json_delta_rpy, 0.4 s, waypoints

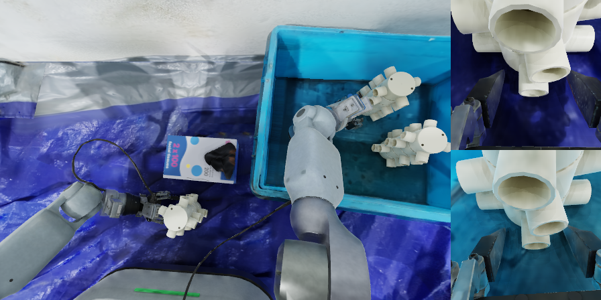R 539 -545 15, 32 -65 -69, -90 -44 0, 60. L 206 38 11, -13 -73 -67, -99 17 0, 59. Camera 305 -199 791, 13 11 -99, 2 -99 -11

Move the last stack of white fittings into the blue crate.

{"right": {"position": {"x": -38.9, "y": 48.8, "z": 80.6}, "rotation": {"roll": 0.9, "pitch": 0.8, "yaw": 6.5}}, "left": {"position": {"x": 6.2, "y": 54.4, "z": 56.9}, "rotation": {"roll": 0.0, "pitch": 0.2, "yaw": 0.0}, "grip": 0.59}}
